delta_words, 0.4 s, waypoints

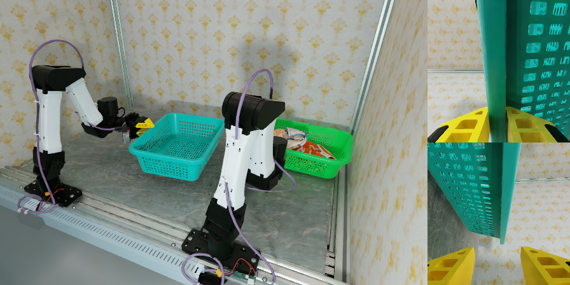R 66 475 797, -67 2 74, 0 -100 3, 42. L -240 461 934, 97 2 -24, -3 100 -3, 13. Camera 596, 0 49 87, 100 0 0

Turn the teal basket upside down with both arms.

R left 60 up 4 away 28 ccw 15 close 1 L left 4 down 4 near 4 cw 6 close 13
